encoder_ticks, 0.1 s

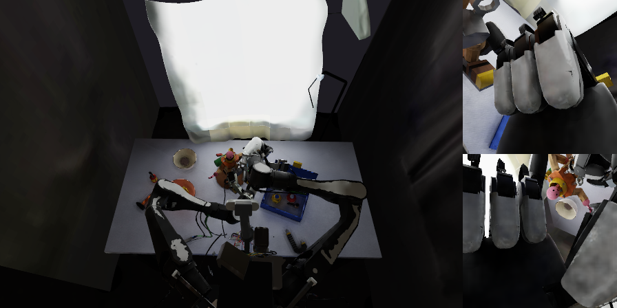R joints 18 -80 39 -49 -84 -34, 387 -90 303, -2 -20 -98, -95 -29 7, 64, tips 31 119 77, 34 29 83, 22 77 10, 38 76 -3, 52 74 -17. L joints 38 -94 52 119 64 33, 444 19 135, 61 46 -65, 60 -80 0, 43, tips 32 -102 75, 33 -34 78, 21 -71 12, 36 -70 -1, 51 -70 -13. Camera -127 9 1200, 53 3 -85, 4 -100 -2
2254,1136,2488,1491,1088,1666,64,31,119,77,34,29,83,22,77,10,38,76,-3,52,74,-17,2478,983,2634,3403,2779,2420,43,32,-102,75,33,-34,78,21,-71,12,36,-70,-1,51,-70,-13

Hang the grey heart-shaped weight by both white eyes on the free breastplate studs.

2254,1136,2488,1491,1088,1666,71,31,118,77,34,30,83,22,77,10,38,76,-3,52,74,-17,2476,990,2638,3407,2771,2412,0,32,-102,75,33,-34,78,21,-71,12,36,-70,-1,51,-70,-13
